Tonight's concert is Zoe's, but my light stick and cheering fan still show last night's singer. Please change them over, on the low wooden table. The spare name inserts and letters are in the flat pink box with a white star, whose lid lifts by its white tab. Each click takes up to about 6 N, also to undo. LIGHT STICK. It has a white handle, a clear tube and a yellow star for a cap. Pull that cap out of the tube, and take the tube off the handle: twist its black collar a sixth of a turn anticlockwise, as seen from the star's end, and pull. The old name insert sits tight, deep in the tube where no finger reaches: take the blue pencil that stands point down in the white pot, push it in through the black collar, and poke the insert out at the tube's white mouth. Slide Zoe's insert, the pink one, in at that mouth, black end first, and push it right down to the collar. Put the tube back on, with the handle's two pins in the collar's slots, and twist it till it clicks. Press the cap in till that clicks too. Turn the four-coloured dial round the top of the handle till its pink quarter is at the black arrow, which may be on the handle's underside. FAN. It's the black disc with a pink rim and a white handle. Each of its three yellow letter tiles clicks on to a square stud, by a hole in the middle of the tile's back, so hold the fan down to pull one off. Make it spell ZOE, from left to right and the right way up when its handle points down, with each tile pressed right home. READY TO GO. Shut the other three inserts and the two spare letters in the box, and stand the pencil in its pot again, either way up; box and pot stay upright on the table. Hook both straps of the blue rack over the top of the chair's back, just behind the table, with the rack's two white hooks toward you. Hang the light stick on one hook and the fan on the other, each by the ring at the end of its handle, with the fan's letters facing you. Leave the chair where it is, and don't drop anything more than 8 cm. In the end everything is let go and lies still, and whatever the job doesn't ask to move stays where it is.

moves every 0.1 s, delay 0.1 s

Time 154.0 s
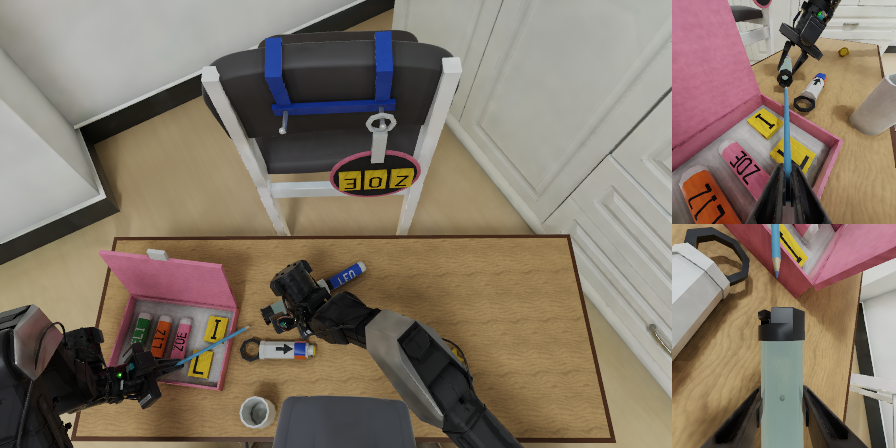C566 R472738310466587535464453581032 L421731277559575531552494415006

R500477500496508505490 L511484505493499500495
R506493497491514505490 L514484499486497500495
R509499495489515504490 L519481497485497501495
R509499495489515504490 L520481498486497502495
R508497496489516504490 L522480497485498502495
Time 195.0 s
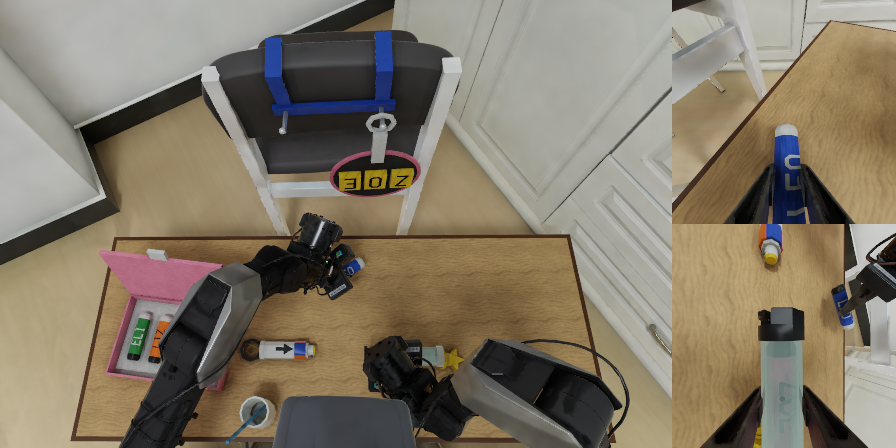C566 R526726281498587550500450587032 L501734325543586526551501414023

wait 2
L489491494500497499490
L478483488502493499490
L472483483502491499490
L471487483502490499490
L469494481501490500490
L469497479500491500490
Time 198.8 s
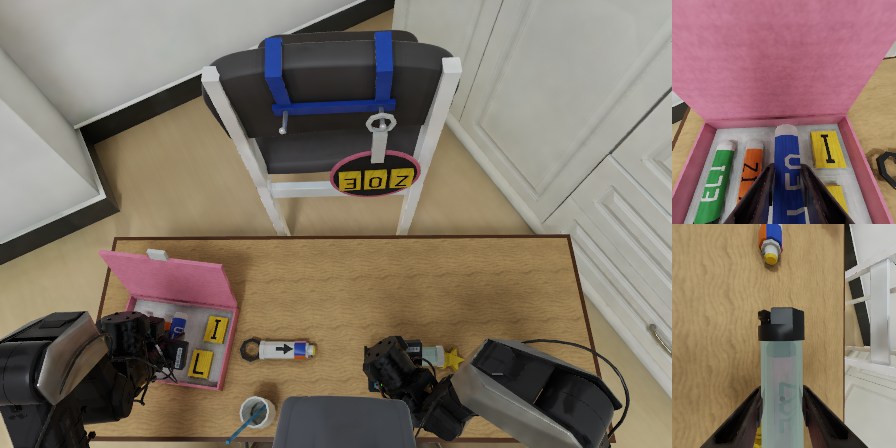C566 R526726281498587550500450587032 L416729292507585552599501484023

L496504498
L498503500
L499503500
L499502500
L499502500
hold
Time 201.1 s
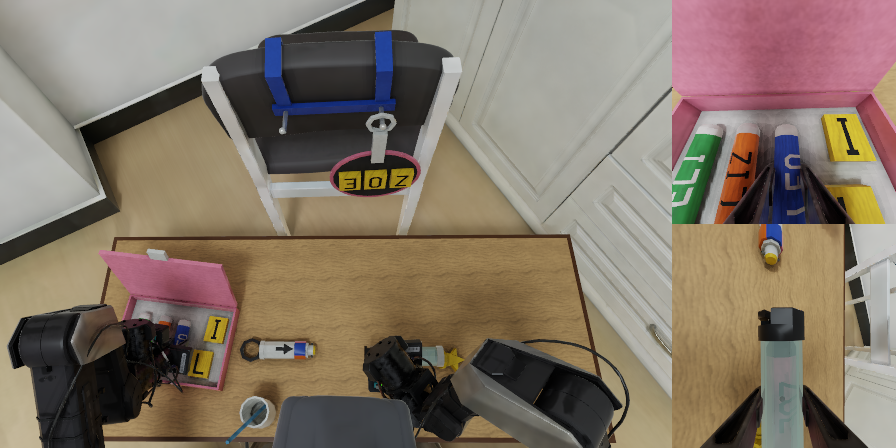C566 R526726281498587550500450587032 L415741291507586551599500486023

L502503501
L501502499
L501502499
L501502499
L501502499
L501502499
L501502499
L501502499
L501502499500500500514
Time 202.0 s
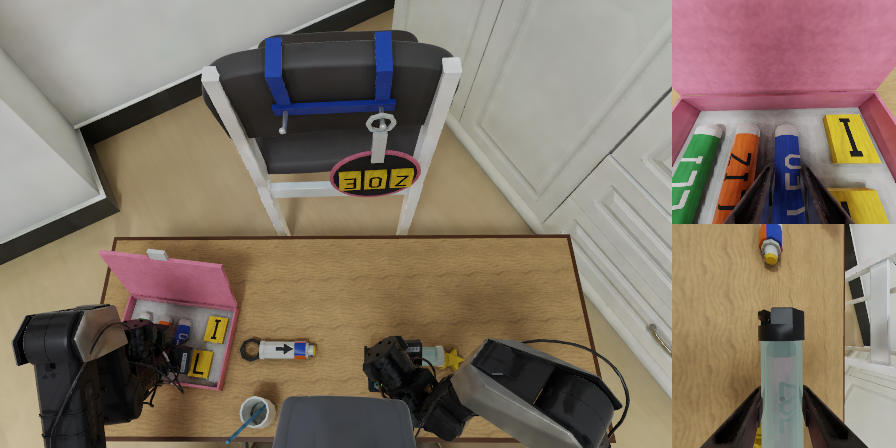C566 R526726281498587550500450587032 L415741291507585552599500486023

L501502499500500500514
L501502499500500500510
hold
hold
hold
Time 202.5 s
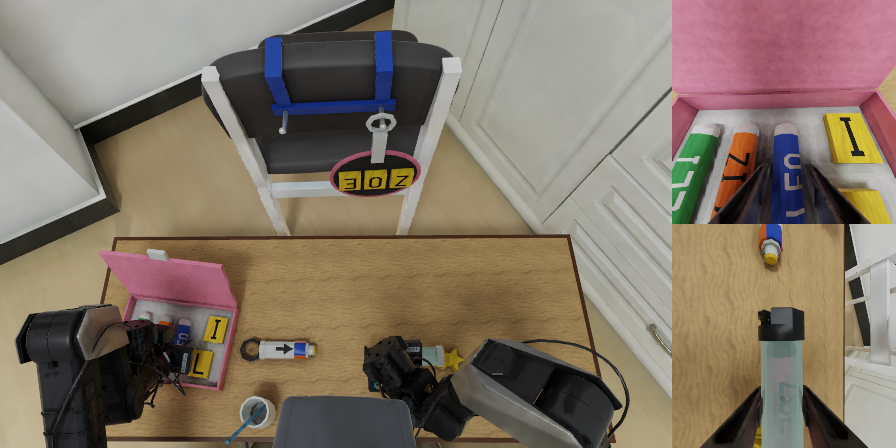C566 R526726281498587550500450587032 L415742291507585552599500486036

L503476504501499500500
L505452508502498499500
L513452511502494496517
L518466510499489494517
L521486505494487493509
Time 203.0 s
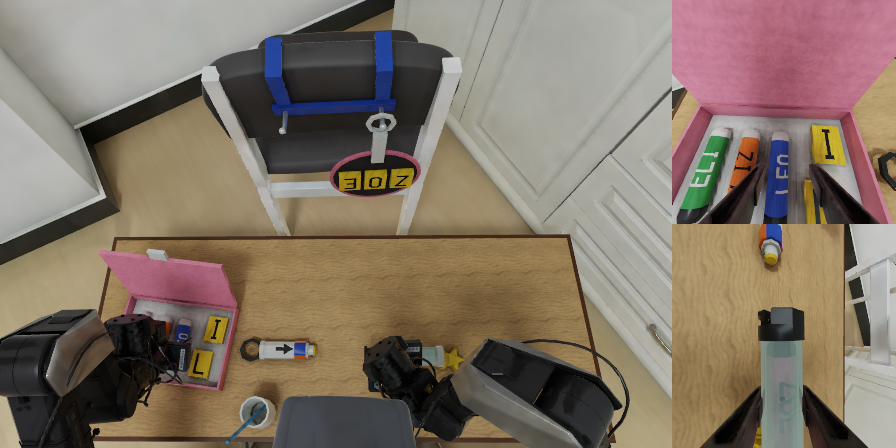C566 R526726281498587550500450587032 L419731290507588547600494497051

L521494504493487493500
L520496504494486493500
L520496504493486493500
L520496505493486493500
L519496506494486493500
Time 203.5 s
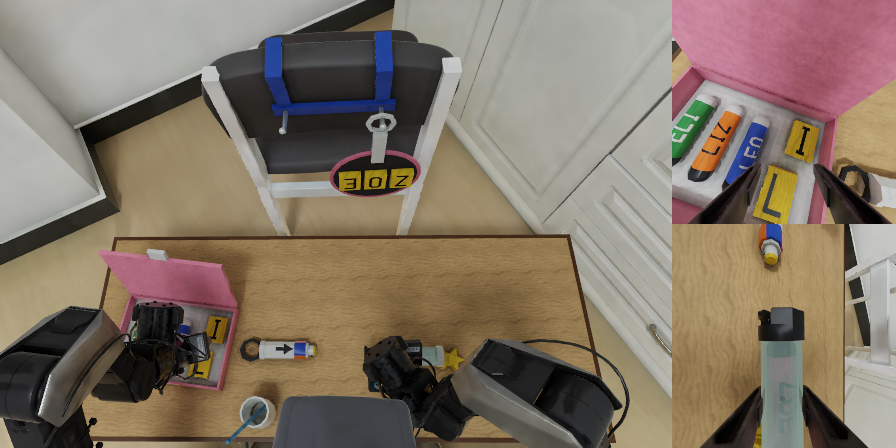C566 R526726281498587550500450587032 L427731288506593535596485523052

L520496504494486493500
L520496503493485493500
L520497504493485493500
L520498504493486493500
L520498503493486493500
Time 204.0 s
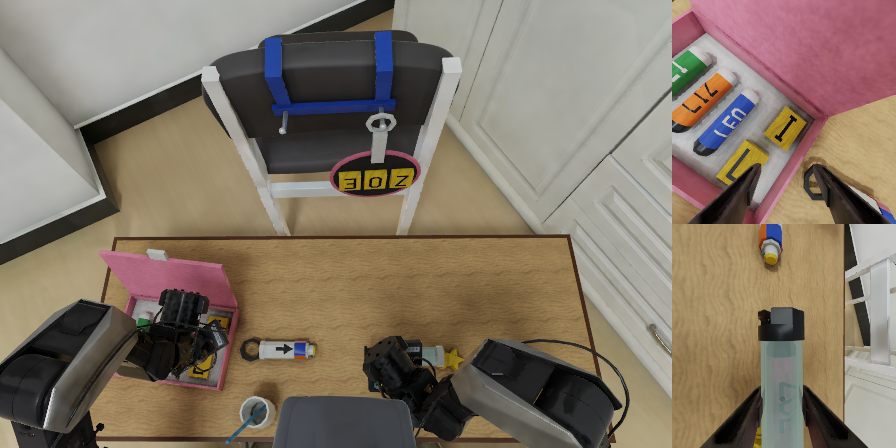C566 R526726281498587550500450587032 L436730287510597523583479552052

L520499502492486493500
L520498502492486493500
L520498502493485492500
L520498502493485492500
L520499502492485493500
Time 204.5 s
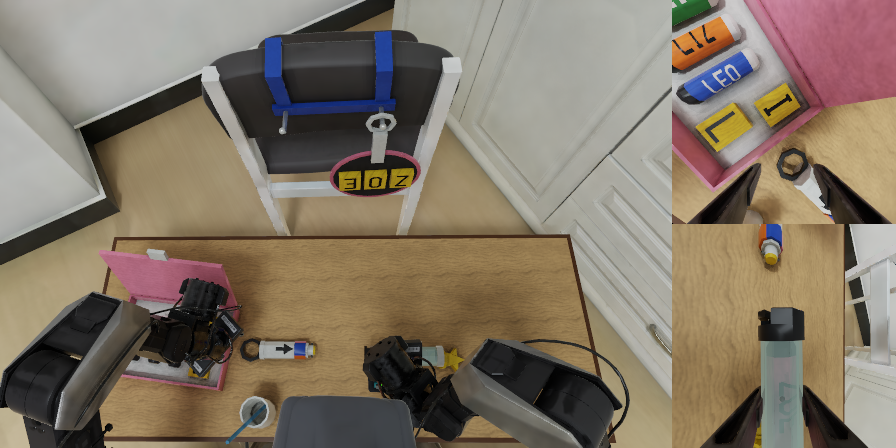C566 R526726281498587550500450587032 L446730286518598511560480578052

L520499502493485493500
L520499502493486493500
L520498501492486493500
L520498502493485492500
L520498502493485492500
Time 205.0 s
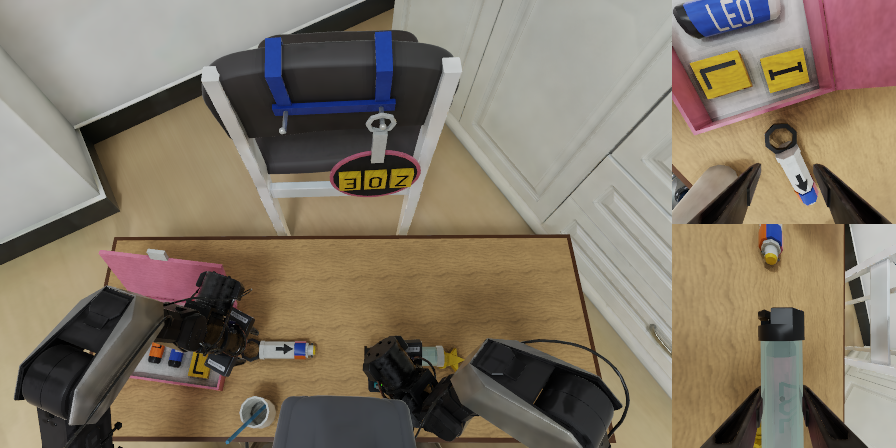C566 R526726281498587550500450587032 L454729285526596504536486592052

L520498502493485493500
L520499503493486493500
L518500502493487493500
L513500503495491495500
L508504503498495497500
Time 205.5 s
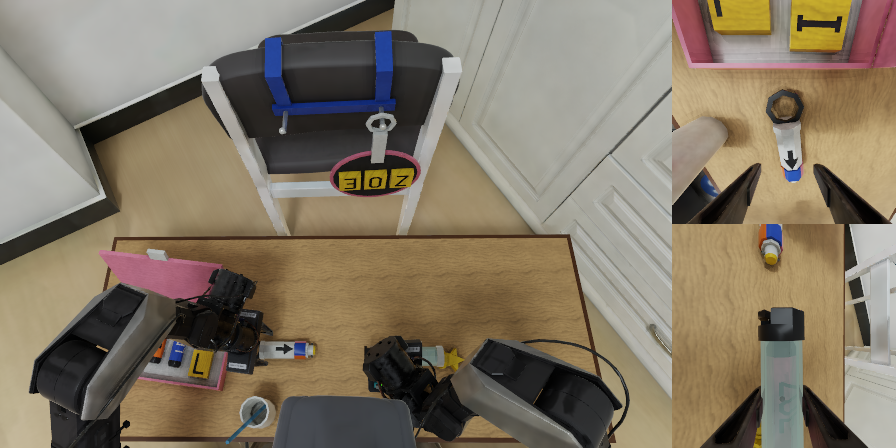C566 R526726281498587550500450587032 L463729284537593499510497599052

L505506503499496498500
L504507502499496498500
L504507500499497498500
L504507501499497498500
L503508499498497499500
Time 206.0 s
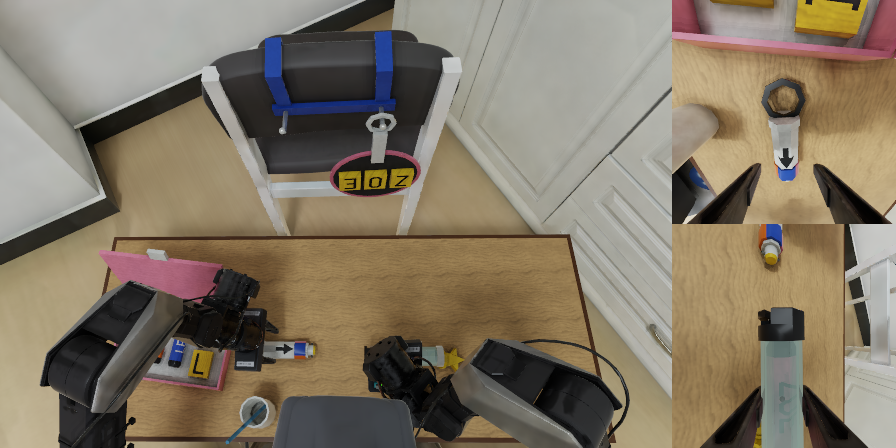C566 R526726281498587550500450587032 L465731286541591500503498600052

L501507497
L501504498
L500501498
hold
hold
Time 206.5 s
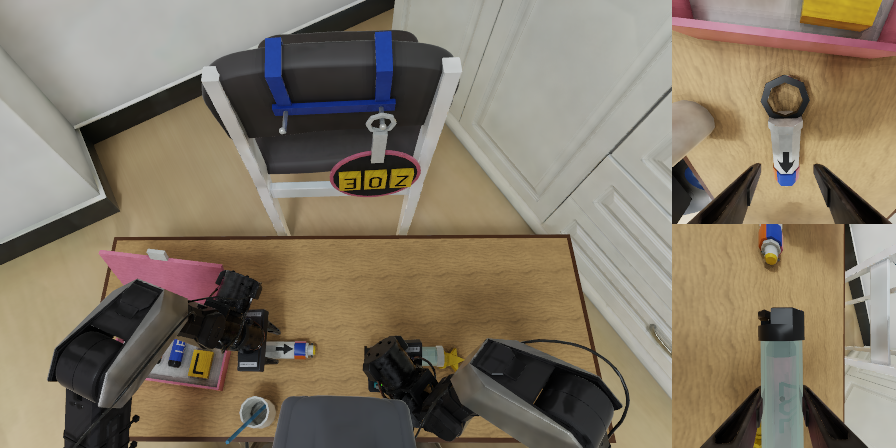C566 R526726281498587550500450587032 L466733286541591500501500600052

L498510497
L497519496498500500500
L496522496
L496521499
L498513502
L498508502
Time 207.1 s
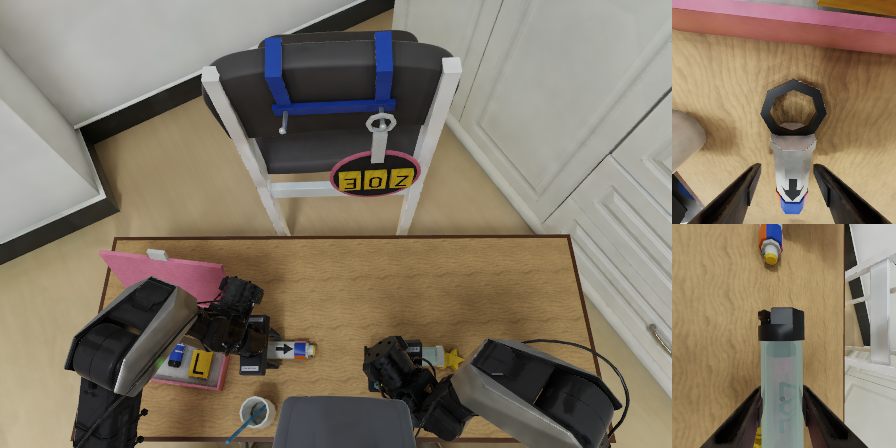C566 R526726281498587550500450587032 L465740284541591498501502600052

L499508505502500500500
L500511507
L500508505
L499503504501500500500
L499499506502499499467
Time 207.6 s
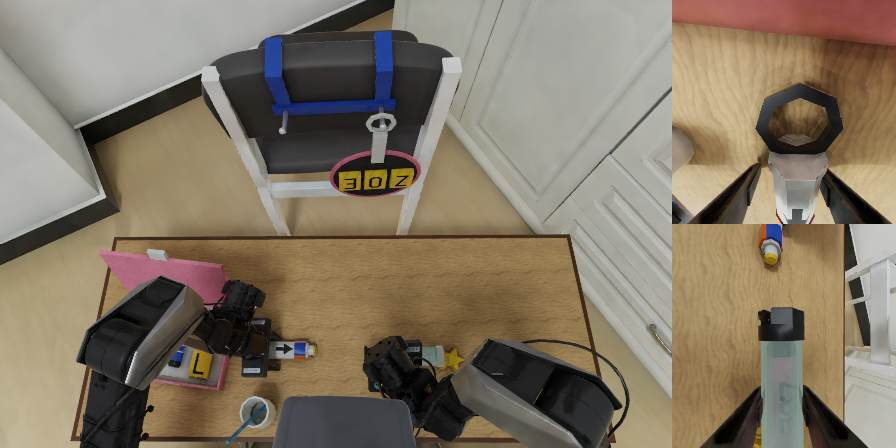C566 R526726281498587550500450587032 L466744284541591497501502600052

L499499507502499500467
L499499505502500500480
L499499504501500500487
L499499503501500500487
L499499503501500500487
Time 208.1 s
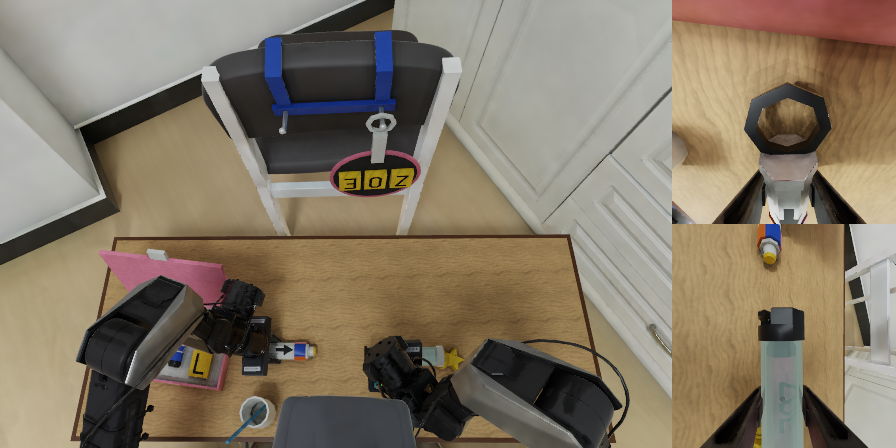C566 R526726281498587550500450587032 L466744285541591499501501600032

L500483502
L500468501
L502471504
L503484506
L503495502
L502498499
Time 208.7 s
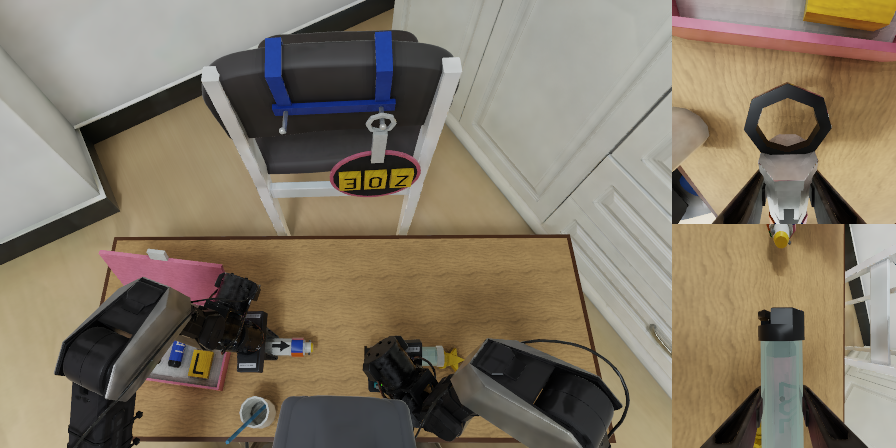C566 R526726281498587550500450587032 L465737285541591500501500600032

L502499500
L502499500
L502499500
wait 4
R491500500 L508496497493500500490
R482500499 L515493494486500500490
R476500499 L520491494483501499490
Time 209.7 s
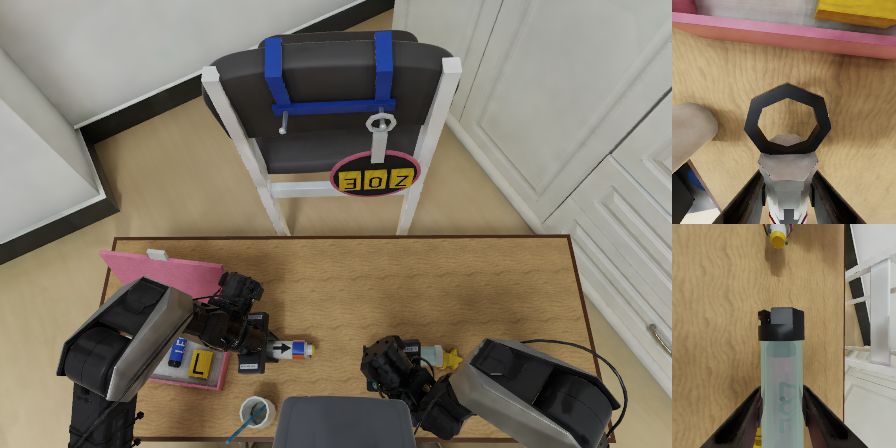C566 R524725281499587550500450587032 L466735284540591493500507600032

R477501498 L518491492482501499490
R486501498 L516491491482501500490
R494500499 L514492493485500500490
L512495495489500499490
L509496495491500499490
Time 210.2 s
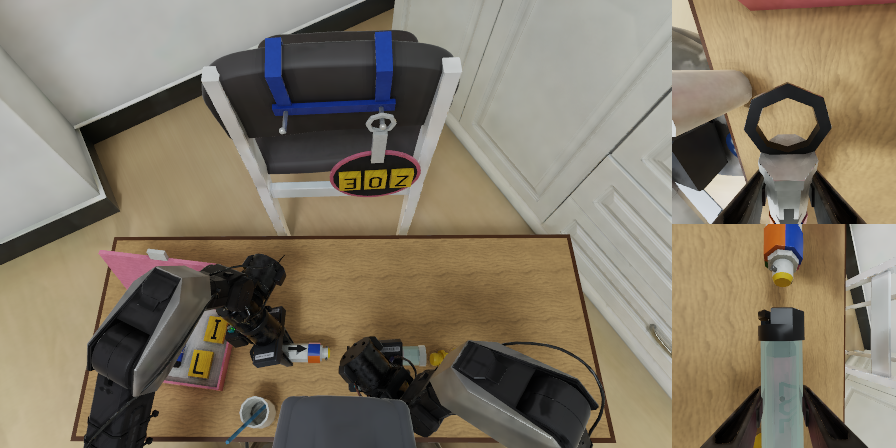C566 R518726281498587550499450587032 L474730281540586469500534594032

L507497496492500499490
L506496497493500499490
L506496497494500500490
L506496497494500500490
L507496497494500499490
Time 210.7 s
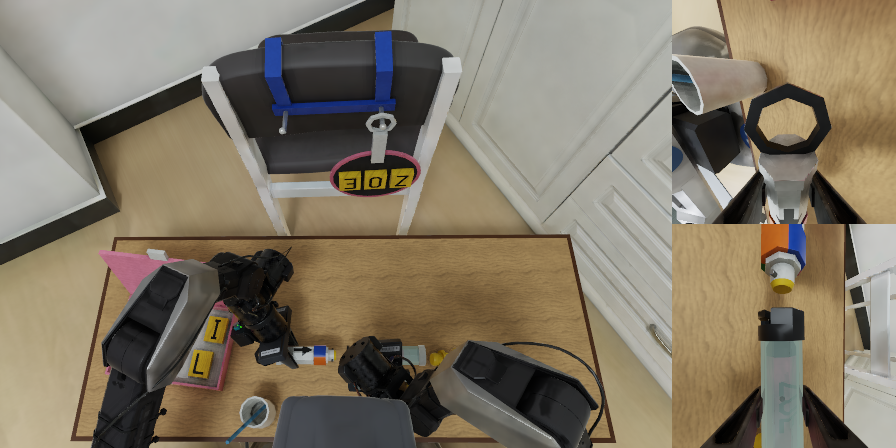C566 R518726281499587550499450587032 L477727279540582459500545590032

L505498498496500499490
L502501498
L501501499
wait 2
R497499499501500502490
R494498499501500503490
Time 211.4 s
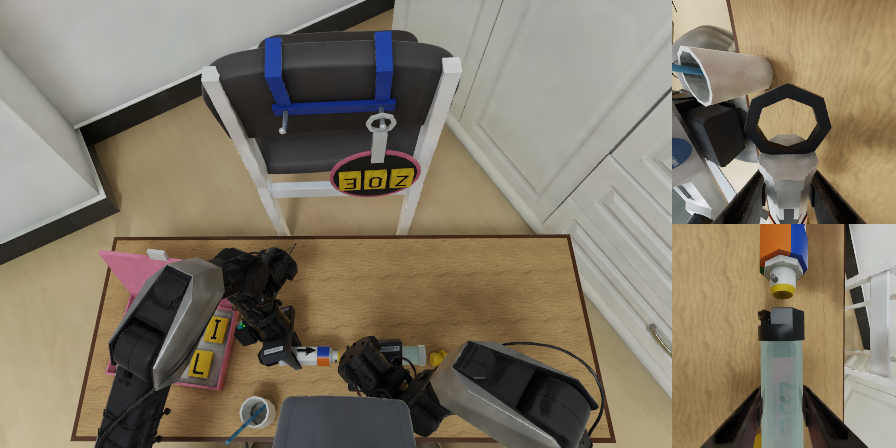C566 R517725281498587550500450587032 L478726278541580456500548588032

R493498498501500504490
R495499498
R497500499
hold
hold
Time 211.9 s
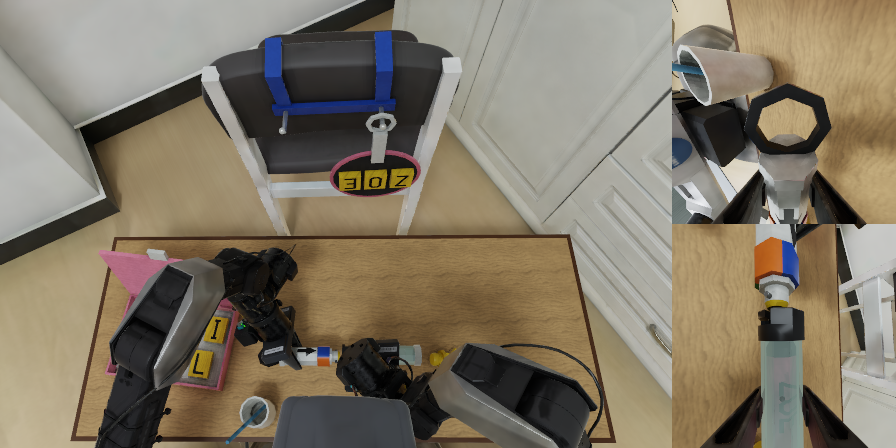C566 R515725281496586552502448586032 L478726278541580456501548587032

R500501498
R500501498
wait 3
R500501499499500499490
R499502498
R496502498
R492501499
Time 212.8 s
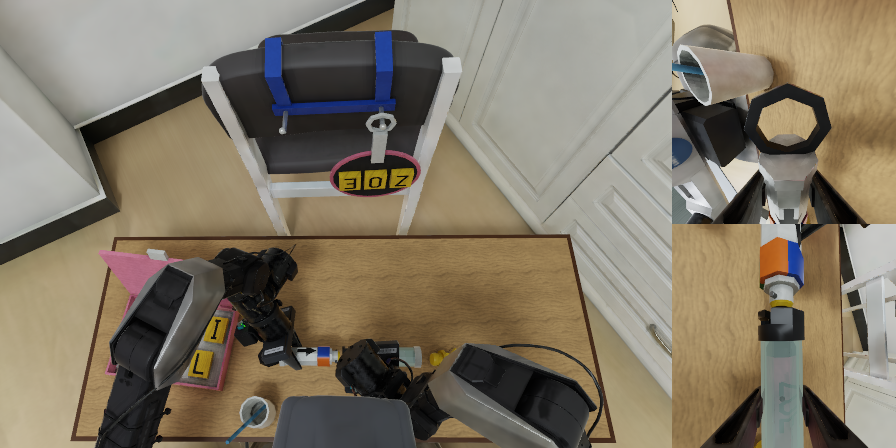C566 R515725281496586550501450586032 L478726278541580456501548587032

R490501499
R490500500
R491500500
R494500500
R495500500
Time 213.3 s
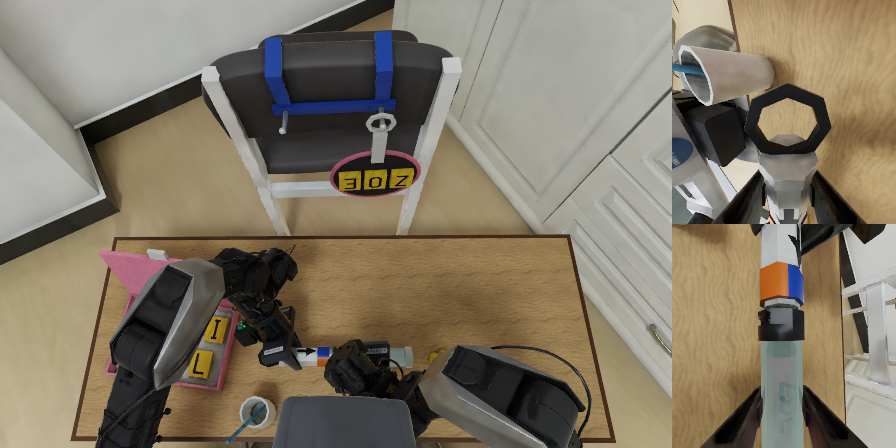C566 R511725281495586550502450586032 L478726278541580455501549587032

R494499500
R492499500
R492499501
R494499501
R495498500 L502500499
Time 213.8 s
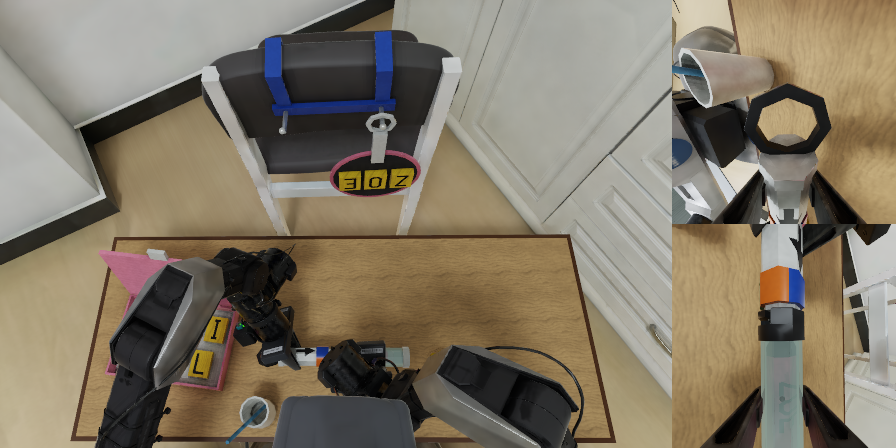C566 R510725281497587550501450587032 L478726278540580455500549587032

R495498500 L502499499
R495498501 L502499499
R495498501 L502499500
R495498501
R495498500
R495498500
R496498503494501501490 L502496501508500499490
R498497506487502501490 L502492502517500499490
R497499505482501501490 L503490503521500499490
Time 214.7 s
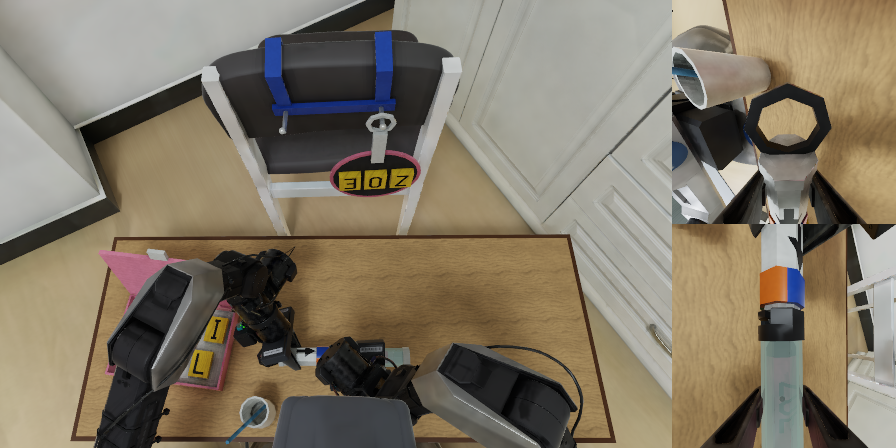C566 R510726280499589545501455589032 L478727278540583460500543590032

R498501503481501501490 L504489503521500498490
R499504501480500500490 L505492501520501498490
R499507500480500500490 L504495500520501498490
R499505500479500500490 L504496501520501498490
R499504499479500500490 L504497502521500499490
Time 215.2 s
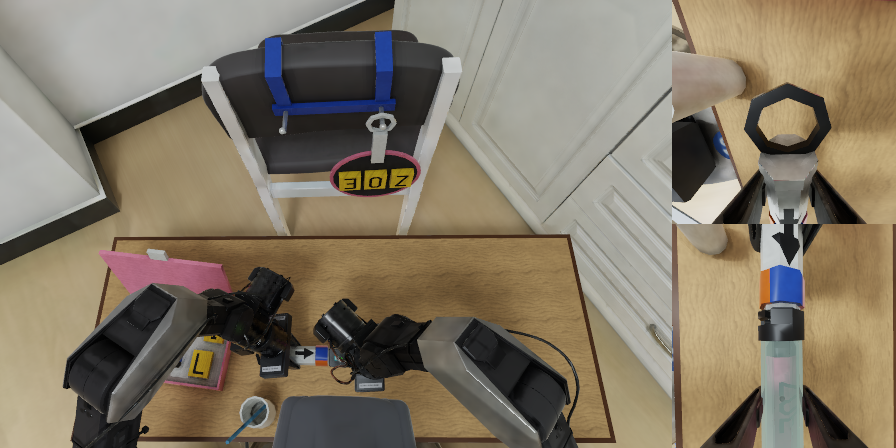C566 R510725280498599512501488599032 L477726280540591490501511599032

R498501501488500501490 L503498502513500500490
R497500500495500502490 L502499502505500499490
R498499500 L502500500
R498499500 L502499501
R498499500 L503499502
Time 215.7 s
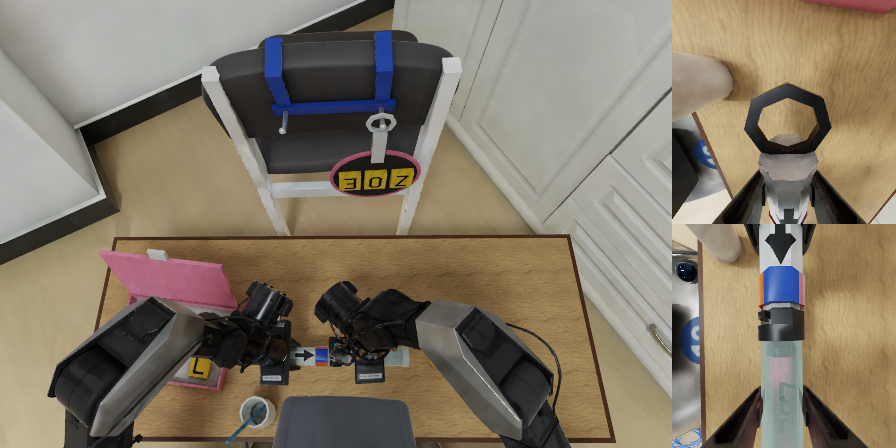C566 R510726279498600497500503600032 L477727280540592502500498600032

R498499500 L503499502
R498499500 L503499501
R498499500 L503499501
R498499500 L503499502
R498499500 L503499502
R498499500 L502499501
R498500500499500502521 L502499501
R498500500499500502521 L503499501
R501500500500500500515
R505501499 L497501500
R504500499 L497501500
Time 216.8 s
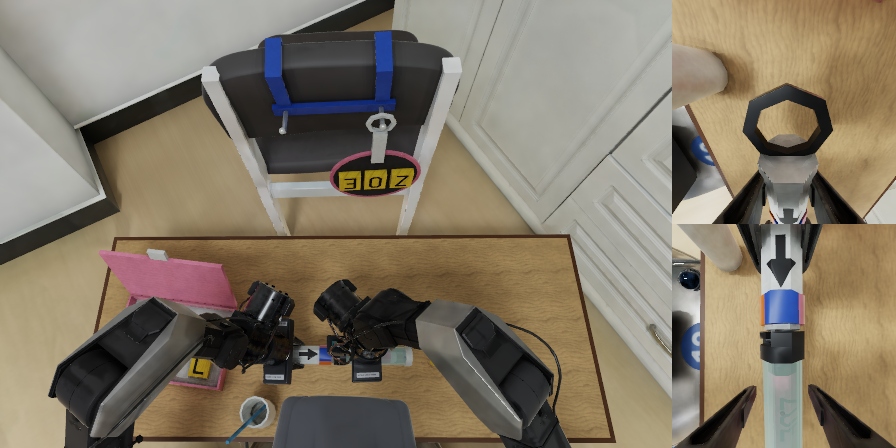C566 R508725280495600497501503600051 L479726280542591503501496600032

R503500500 L497501500
R502500500 L497501499
R507477503501501501500 L498501499
R512454507502502503500
R522462510503503508500
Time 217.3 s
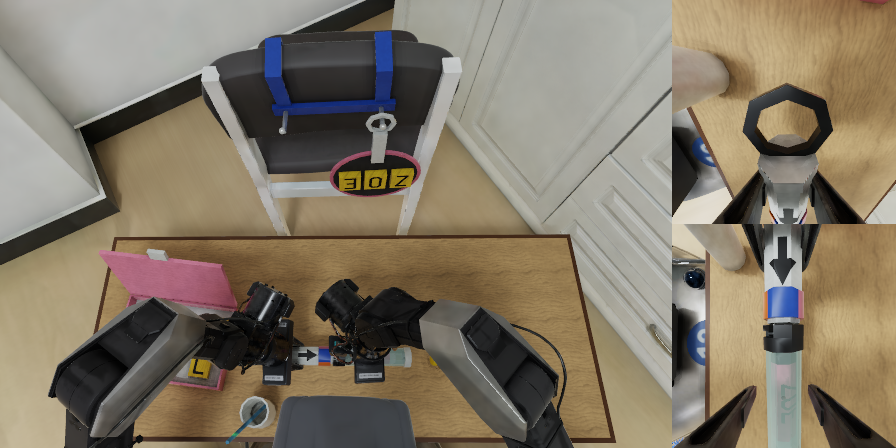C566 R510721279496600496500504600052 L479726280541591503501496600032

R531482510504503512500
R528496506502504507500
R530503504500504506500
R529509504501502510500
R527508502500502505500
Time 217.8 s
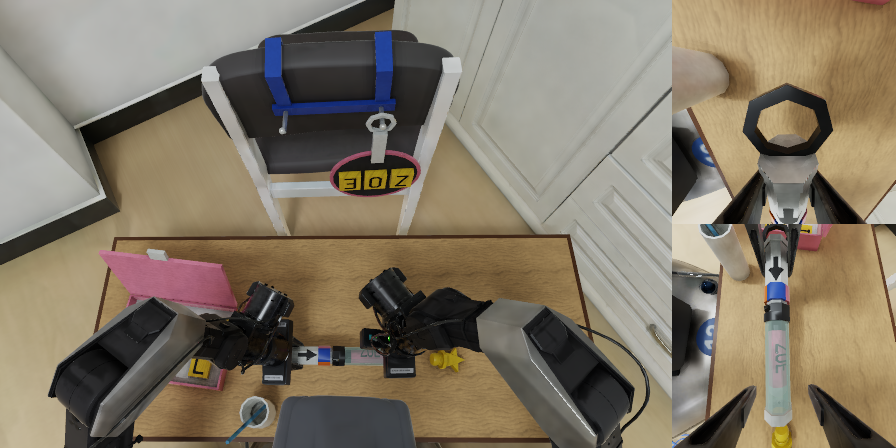C566 R519716281480598500501500600052 L479726280541591503501496600032

R529508504500503506500
R529510505500502510500
R541514502499503510500
R543514504500504510500
R544515504499505510500
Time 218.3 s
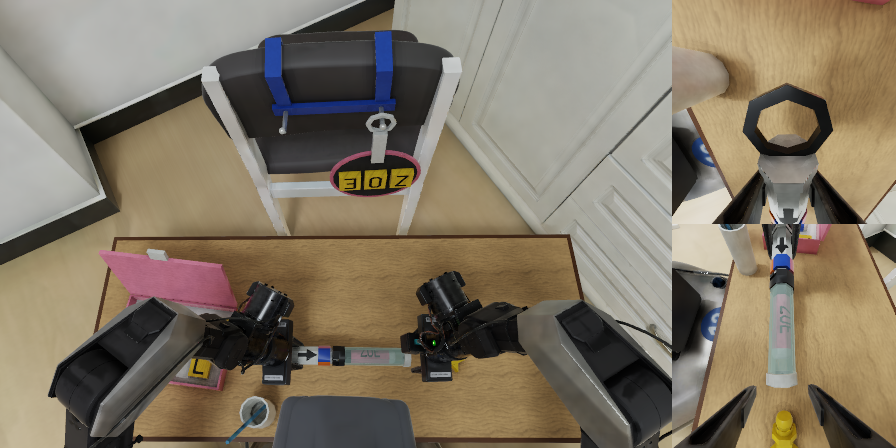C566 R534722280462592499499501600052 L479726280541591503501496600032

R541515503498505509500
R531512503498505505500
R526512502499503505500
R521511500499501507500
R522511499498502505500
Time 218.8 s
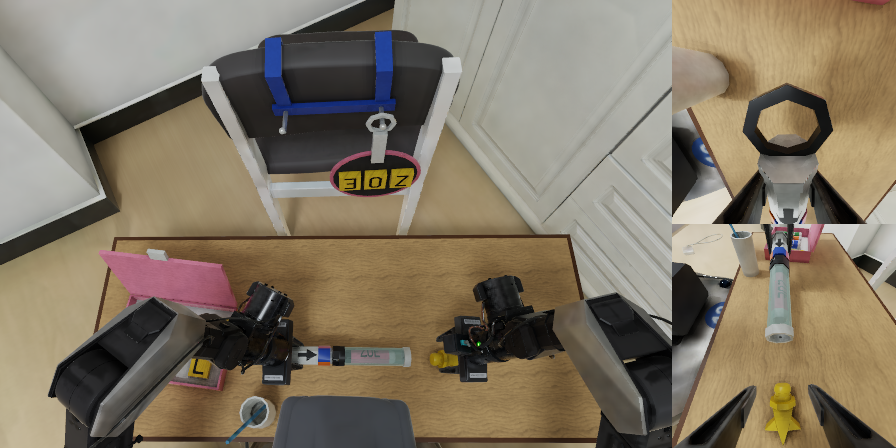C566 R545726280449586499500501600052 L479726280541591503501496600032

R518509500499502504500
R511510501499501503500
R507511500499501502500
R504512500
R503511500500500502500
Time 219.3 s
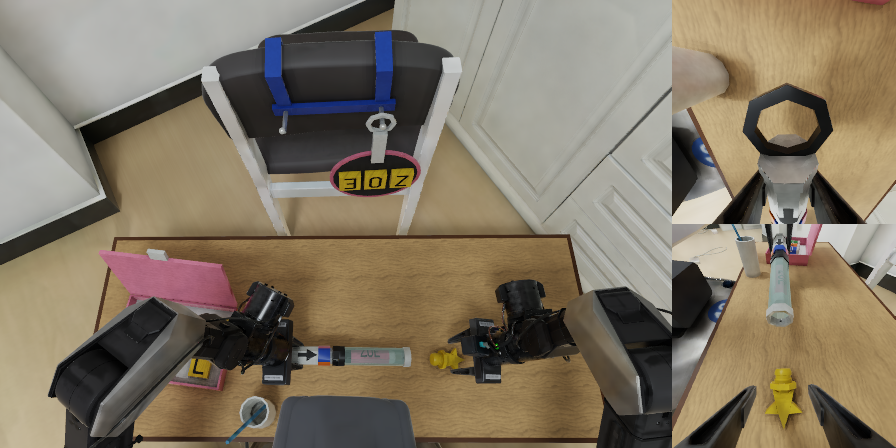C566 R550729280444583499500501600052 L479726280541591503501496600032

R502511499
R503511499500500501500
R502508499
R501505498
R500503498
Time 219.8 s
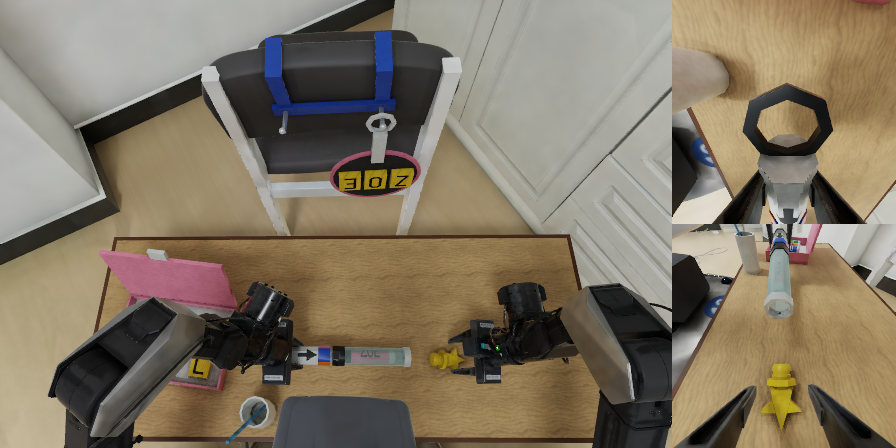C566 R551732280443582500500500600052 L479726280541591503501496600032

R500502499
R500502499
R500502499
hold
hold
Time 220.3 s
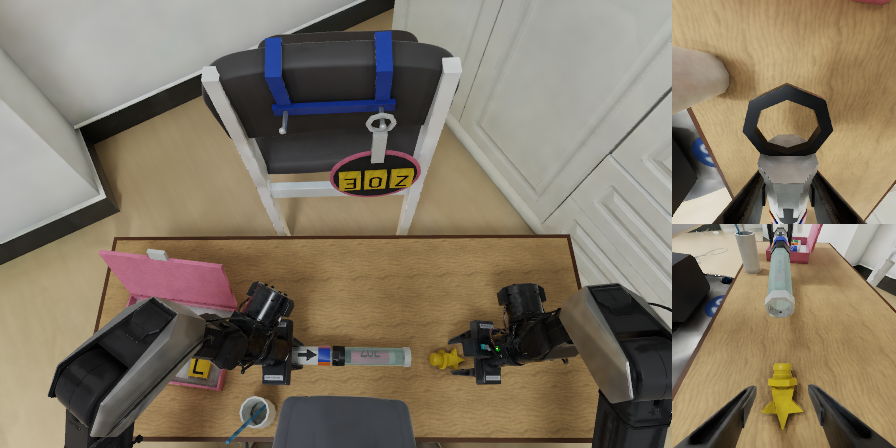C566 R551733280442582500500500600052 L479726280541591503501496600032

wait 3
R500508499499500501500
R500516497498500501500
R500520498
R500518500
R500513500
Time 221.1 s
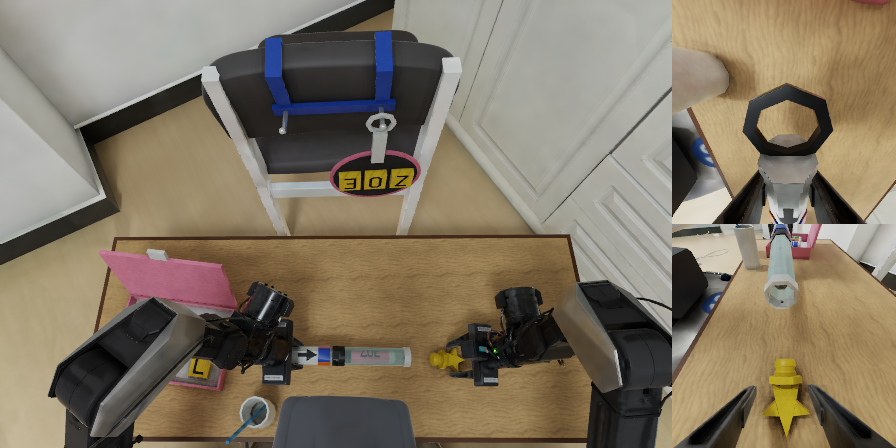C566 R551738279442581498500502600052 L479726280541591503501496600032

R500509501501500500500
R500510501
R500512501
R500508500
R500503500
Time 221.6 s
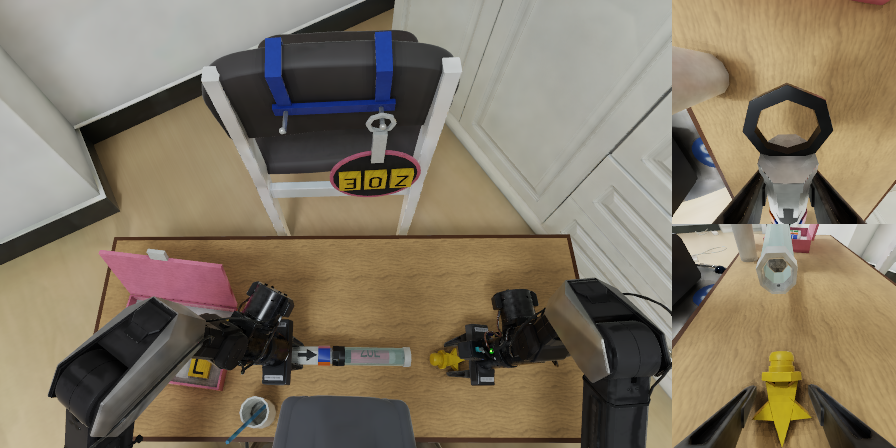C566 R551743280442581499500501600052 L479726280541591503501496600032

R499500501501500500460
R499499501501500500460
R500499501501500500472
R500499501500500500484
R500499501500500500484
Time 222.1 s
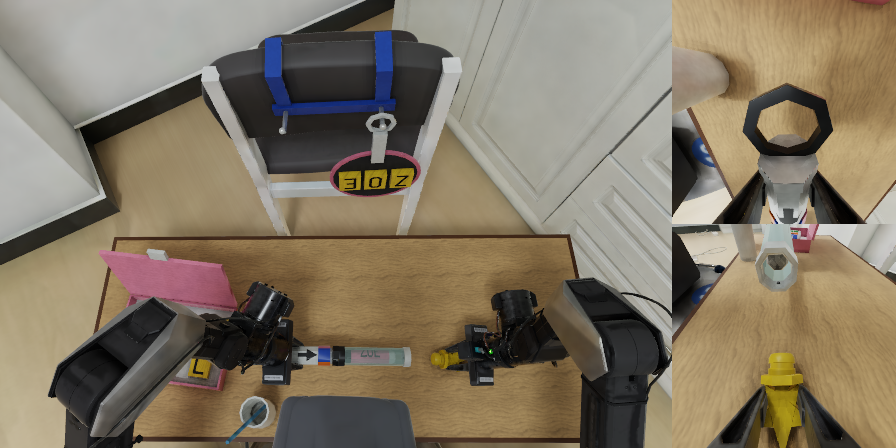C566 R551743280441581500500500600027 L479726280541591503501496600032

R500500501500500500484
R500484498
R499469497499500499490
R499473502
R499484506503499500490
R499494503
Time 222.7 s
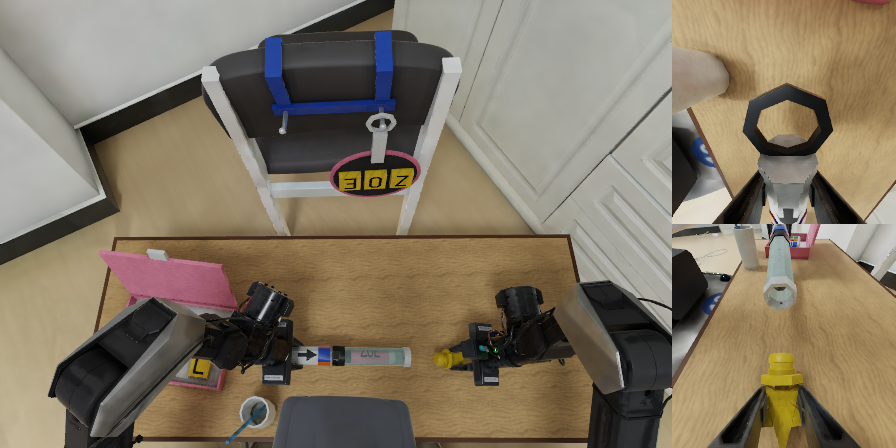C566 R551736280442581499500502600027 L479726280541591503501496600032

R499498501
hold
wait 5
R489488502502500494490
R478476504503499488490
R473476503504497492490
